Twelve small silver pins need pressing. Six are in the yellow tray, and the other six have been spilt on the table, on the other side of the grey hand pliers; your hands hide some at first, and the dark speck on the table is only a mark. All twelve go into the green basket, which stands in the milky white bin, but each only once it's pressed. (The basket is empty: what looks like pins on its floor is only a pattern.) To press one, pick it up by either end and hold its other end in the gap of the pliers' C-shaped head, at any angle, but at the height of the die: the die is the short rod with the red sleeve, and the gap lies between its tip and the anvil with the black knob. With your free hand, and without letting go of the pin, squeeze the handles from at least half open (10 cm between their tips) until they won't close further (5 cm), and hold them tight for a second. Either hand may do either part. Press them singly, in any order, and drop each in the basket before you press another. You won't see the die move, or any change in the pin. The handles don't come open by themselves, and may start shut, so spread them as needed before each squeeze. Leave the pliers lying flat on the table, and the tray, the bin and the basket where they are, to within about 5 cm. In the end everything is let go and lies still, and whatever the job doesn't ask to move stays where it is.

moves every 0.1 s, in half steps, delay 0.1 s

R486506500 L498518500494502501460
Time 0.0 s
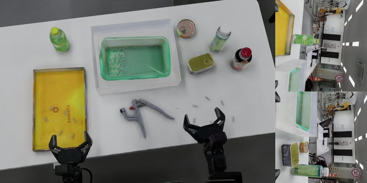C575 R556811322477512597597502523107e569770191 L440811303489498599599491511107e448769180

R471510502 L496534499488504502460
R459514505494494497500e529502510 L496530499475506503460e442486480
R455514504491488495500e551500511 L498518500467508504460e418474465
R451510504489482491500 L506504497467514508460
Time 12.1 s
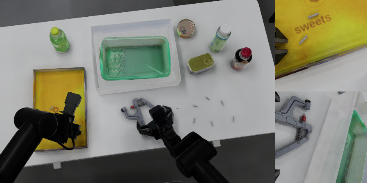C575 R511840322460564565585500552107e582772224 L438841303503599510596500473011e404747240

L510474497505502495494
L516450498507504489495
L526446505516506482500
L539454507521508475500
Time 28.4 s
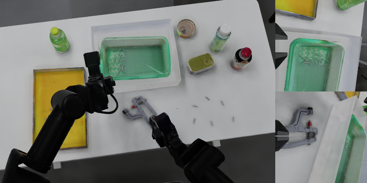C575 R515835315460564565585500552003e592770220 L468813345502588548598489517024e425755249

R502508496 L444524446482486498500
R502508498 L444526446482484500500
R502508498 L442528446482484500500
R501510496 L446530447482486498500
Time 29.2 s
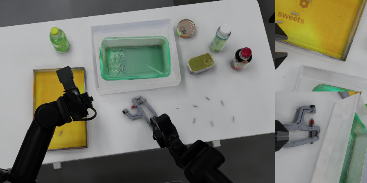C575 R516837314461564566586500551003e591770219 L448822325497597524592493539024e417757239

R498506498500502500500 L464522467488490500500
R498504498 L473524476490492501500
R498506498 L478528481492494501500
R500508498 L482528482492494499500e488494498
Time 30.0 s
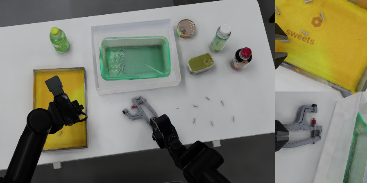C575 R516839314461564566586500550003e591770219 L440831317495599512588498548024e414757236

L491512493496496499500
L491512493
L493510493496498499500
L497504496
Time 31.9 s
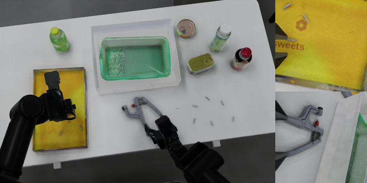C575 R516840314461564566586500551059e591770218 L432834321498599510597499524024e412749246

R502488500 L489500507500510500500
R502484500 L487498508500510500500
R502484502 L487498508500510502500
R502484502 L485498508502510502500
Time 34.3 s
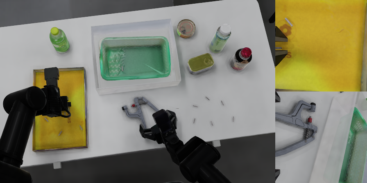C575 R514839319463565567588500548107e587771222 L427839325499599510599500512016e414745254

R492506513 L503508504
R490506513502502500500 L505508505
R490506515 L505508505
R491504511500502500500 L506506503
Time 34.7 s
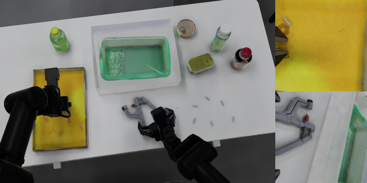C575 R513840321465564568589500546107e584772223 L427841325499599510599500512016e415745255

R495500507 L504502502
R496500503 L506500503
L506500503
L506500503
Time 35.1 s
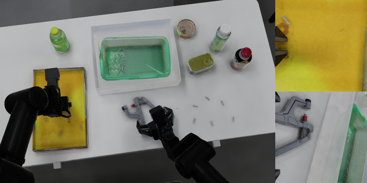C575 R512841322465564568589500546107e583772224 L427841325499599510599500512016e416745255

L506500503
hold
hold
hold
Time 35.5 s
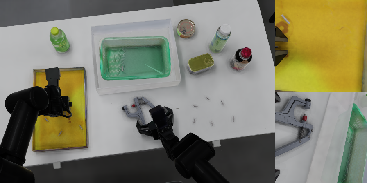C575 R512841323465564568589500546107e583772224 L428841326499599511599500512016e416745255

hold
L500500500500502500494
L500500500500502500494
L500500498500500500492
L500500498500500500493
L504470499504504497494
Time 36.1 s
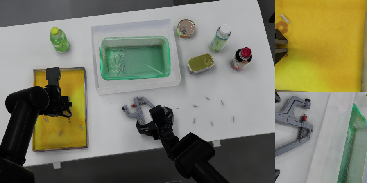C575 R512841323465564568589500546107e583772224 L428841326499599511599500512007e415745255

L506442499509508493495
L523438497516514486500
L545448492520520482500
L562472488522522483500
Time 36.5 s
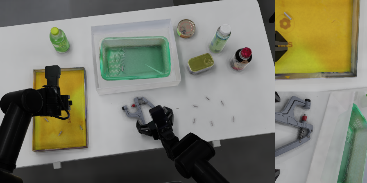C575 R512841323465564568589500546107e583772224 L433830327508598520600491504003e409744249

L566488486520520482504
L546500484512514487500
L546502486514514488500
L560502492518516484500
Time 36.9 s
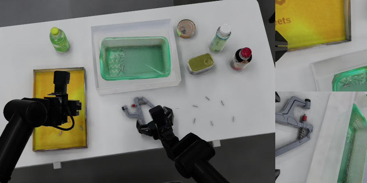C575 R512841323465564568589500546107e583772224 L445827326523592531597480489003e404746242

L550506486511512489500
L550506484511514489500
L564500490518518484500
L550504486514514488500
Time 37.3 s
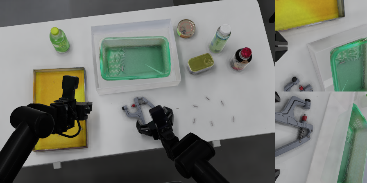C575 R512841323465564568589500546107e583772224 L457826326535585539593472476003e403747237

L550508486513514490500
L562504492518516486500
L552506489512512487500
L555508493512514487500
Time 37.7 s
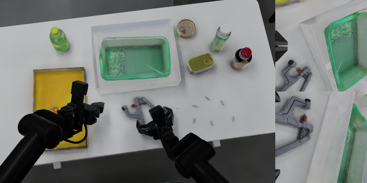C575 R512841323465564568589500546107e583772224 L468826325547576544587468463003e404750234

L566508502518518484500
L555510499512514487500e525524493
L550514502512512487500e531526498
L553510515514512486500
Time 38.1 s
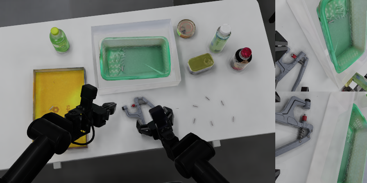C575 R512841323465564568589500546107e583772224 L479827326559566547579465450003e407754234

L551516509512512487500
L530508506507508493500
L521506509505506495500
L522504515507506495500
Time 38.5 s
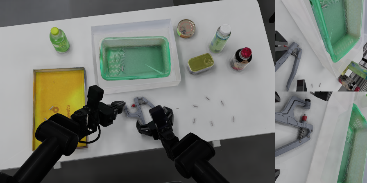C575 R512841323465564568589500546107e583772224 L487829327567558546572463442003e413757235

L525506513507504495500
L521504511507504495500
L517504508504504497500
L515504508502504498500
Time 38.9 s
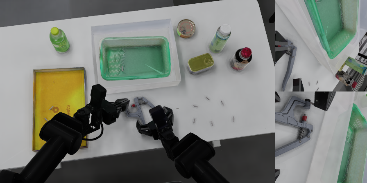C575 R512841323465564568589500546107e583772224 L491830330571553547569463438003e417759237

L515500510504504497500
L513500510504504497500
L511504507502502496500
L507500505
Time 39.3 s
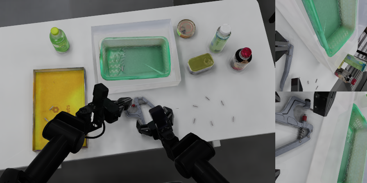C575 R512841323465564568589500546107e583772224 L493831331573551546567463435003e419759239

L504500502
hold
hold
hold
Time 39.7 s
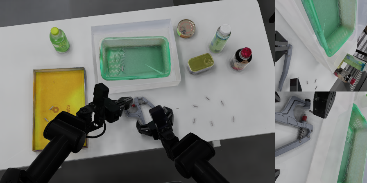C575 R512841323465564568589500546107e583772224 L494831332573550546566463435003e421760239

hold
R500504498 L502506500
R500508498 L500514500
R501510496 L498518498
R501508496 L498516500
R501508496 L498516500
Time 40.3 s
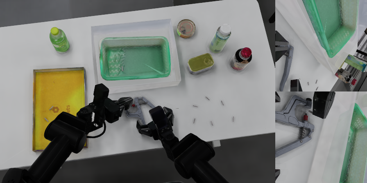C575 R512842323465564568589500546107e582772224 L494834332573550546566463435003e422760239

R501510496 L500516498
R501508496e509496507 L500512500
R501504496e509496507 L500506500
hold
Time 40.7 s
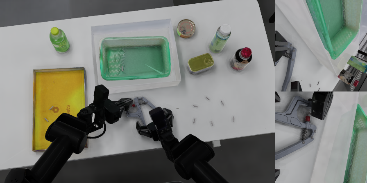C575 R512843322465564568589500546107e583772225 L494836332573550546566463435003e424761240

hold
hold
R502500498500498500494
R504498497500498500494
R502494496500498500488
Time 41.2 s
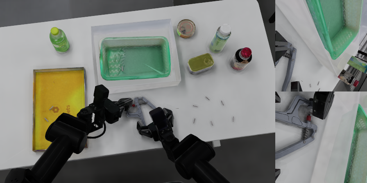C575 R512843322465564568589500546104e584772225 L493836332573550546566463435003e424761240

R501494494500498500488
R501496492500500500488
R501498492498500500488
R501498492498498500488
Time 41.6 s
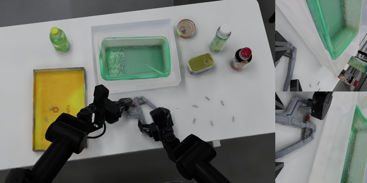C575 R512842321464564568588499547089e585771225 L493836332573550546566463435003e424761240

R503498494500498500488
R503498494500498500488
R503498494500498500488
R503498494500498500488
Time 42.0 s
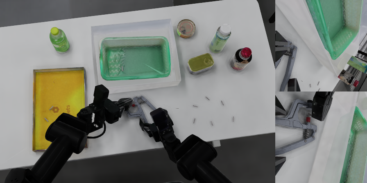C575 R512841321464564568588499548073e586771225 L493836332573550546566463435003e424761240

R501500492498498500488
R501500494498498500488
R501498494500498502488
R501500496500500500488
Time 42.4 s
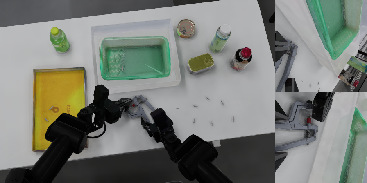C575 R513840320463564567587500549057e587771224 L493836332573550546566463435003e424761240

R501502496498500500488
R501502496498500500494
R501502496500500500494
R500502498500500500494
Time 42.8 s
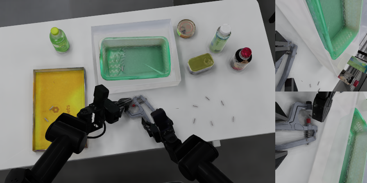C575 R513840320463564567587500549055e587771224 L493836332573550546566463435003e424761240

R500500498500500500504
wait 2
R500500498500500500490 L499500496500500500490
R500502500 L499500492
R500500500 L497502492
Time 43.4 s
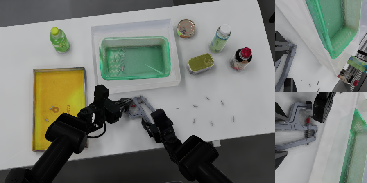C575 R513840320463564567587500549055e587771224 L494836332574550546566463435003e424761240

L495506493
L496504498
L496504498
L496504498
L496504498
L496502498
hold
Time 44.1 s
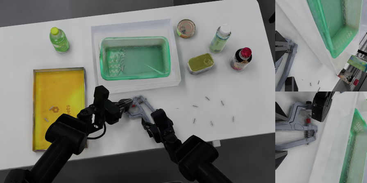C575 R513840320463564567587500549055e587771224 L494836331574550546566463435003e423761239

hold
hold
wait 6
R500500500500500500514 L496472499
R500500500500500500509 L492442497500498502498
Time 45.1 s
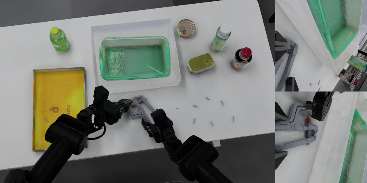C575 R513840319463564567587500549056e587771224 L493836330573550546566463435003e422760239

R507484489500500500506 L488424502501490506498
R515470476 L487424504501484510498
R517466474 L492430503499484510498
R510482485 L489438523499484510498
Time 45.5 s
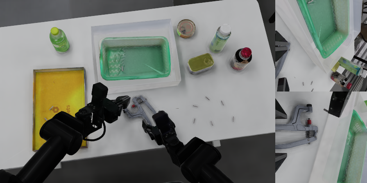C575 R514837316463564567587500549064e590770222 L491822331566555552574466442003e414757236

R502492496 L486444543499482510498
L488446549501482508498
L492458561501484508498
L493476570501484510498
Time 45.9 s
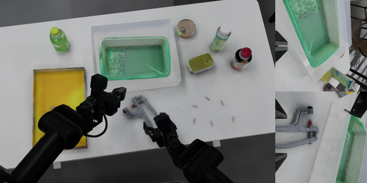C575 R515835315463564567587500549064e592770220 L488813338554561558583471453003e413755238

L493480574501482508498
L495490574499482508498
L494500576499482510498
L497500572501482508498
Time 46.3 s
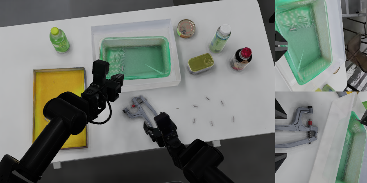C575 R515835315463564567587500549064e592770220 L485813351541565564591477465003e420755246

L500518564501482508498e564502538
L501534559499482510498
L508538547497482508498
L508516531499490504498
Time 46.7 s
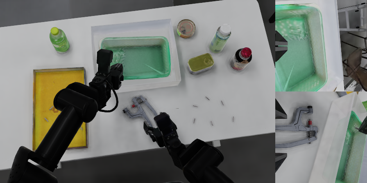C575 R515835315463564567587500549064e592770220 L483819363527569567596484478003e431755253

L510518519500494502498
L504524519501492504498
L509526511499494504498
L509518509500496502498
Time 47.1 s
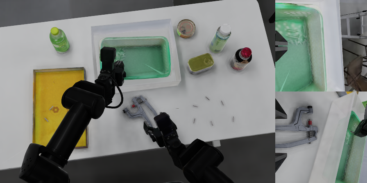C575 R515835315463564567587500549064e592770220 L483824367521570568598487484003e438755257

L507512511500496502498
L507510511500496502498
L507508511502496502498e512488516
L505508511e510486515
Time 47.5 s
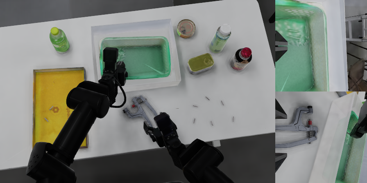C575 R515835315463564567587500549064e592770220 L484828368517571569599488487003e443754258

L501508510501498504498
L501506510
L507500505
L505496505
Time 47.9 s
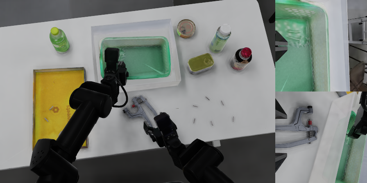C575 R515835315463564567587500549064e592770220 L484831369515571569599490489003e445753260

L503494504
L503494504
L503494504
L503494504
L504496502
L504498502
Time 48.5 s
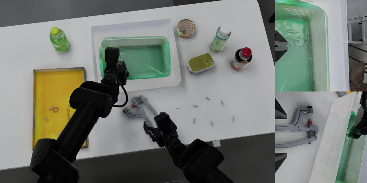C575 R515835315463564567587500549064e592770220 L484830369515571569599490489003e445752260

hold
hold
hold
hold
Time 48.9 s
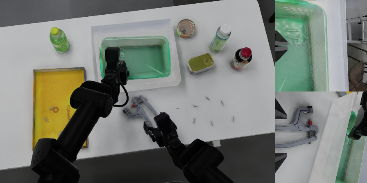C575 R515835315463564567587500549064e592770220 L484830369515571569599490489003e445752261

R500500500500500500460 L500500500500500500524
R500500500500500500460 L500500500500500500524
R500500500500500500460 L496474485496502501518
R500500500500500500474 L493446473494504503505
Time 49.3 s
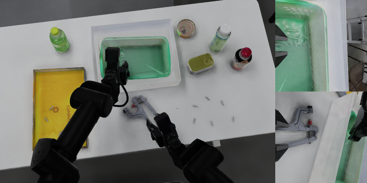C575 R515835315463564567587500549027e592770220 L485829369515571569599490489022e444752260

R500500500500500500485 L486452480
R500500500500500500495 L480464471494506503500
L474464454487508506500e439486492
L463450455487508508500e436482494
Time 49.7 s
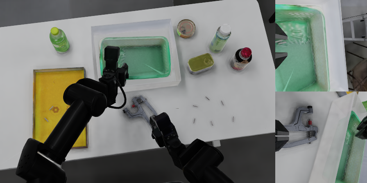C575 R515835315463564567587500549003e592770220 L483820362516575564599491485024e435752258

L473466476493506507500
L469480474496506503500
R500502500 L458490452489508507500
R500504498 L443490444487508508500
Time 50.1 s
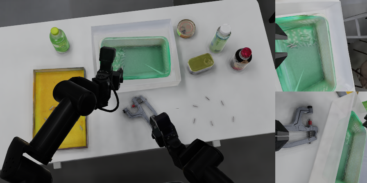C575 R515835315463564567587500549002e592770220 L478814355517580558598494480024e426750256

L464494467491504505500
R500506498 L462502467491504505500
R500506498 L456510450489508507500
R500506498 L440512446487508508500
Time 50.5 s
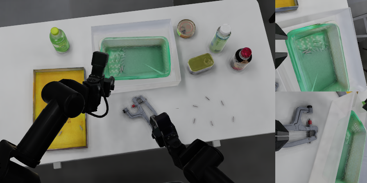C575 R515835315463564567587500549002e592770220 L471813347516584551597496475024e418748254

R498504498 L462510463491506505500
R498506498500498500500 L464512467491506505500
R498506498 L457520454487508506500
R501508496 L444524446487508508500
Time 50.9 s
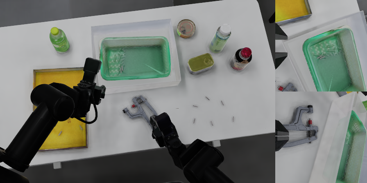C575 R515836315462564567587500549002e592770220 L463815339515589544596498470024e412746251

R500506498 L462516465491506505500
R498506498 L462520463491506505500
R498506498 L455524454487508506500
R498508498498498500500 L442530448485508508500
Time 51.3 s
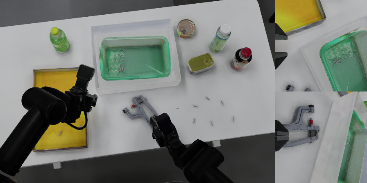C575 R516836315462564567587500549002e592770220 L455818331514592536594499466024e407744248

R498506498 L464518467491506505500
R498504498 L464516467493506505500
R498506498 L457522456489508507500
R498508498 L442528448487510508500
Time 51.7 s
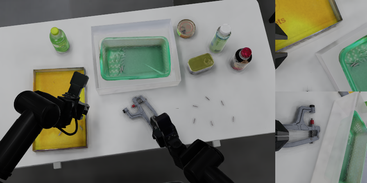C575 R516837315462564567587500550002e592770220 L447823323513595529592499461024e403742245

R498506498 L464516467491506505500
R496504499 L462514469491504507500
R496506499 L455520458489508507500
R496506499 L446524451487510508500
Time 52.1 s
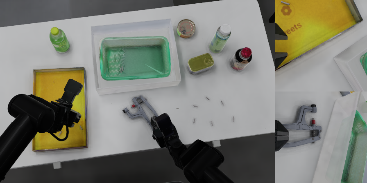C575 R516838315462564566587500549002e592770220 L439827315511597521590500456024e399739243

R496504499 L462516467491506507500
R496504499 L471510476494504503500
R496504499 L473510474494504503500
R498504500 L471512476495504505500
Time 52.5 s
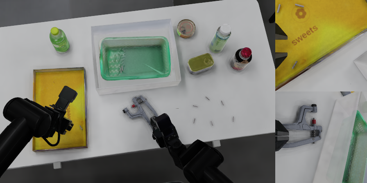C575 R516839315462565566587500549002e591770220 L432831308508599514588500452024e397737241

R496502499 L478510479496504503500
R496504499 L482506484
R496504499 L483504488498502502500
L485506488
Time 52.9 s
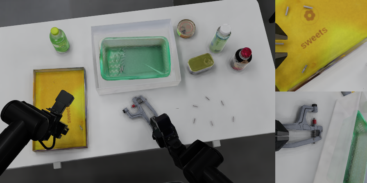C575 R516839315462565566587500549002e591770220 L428832305507599512586500450024e395736240

L487506488496502501500
L487504488
L487504488498500502500
L489502493
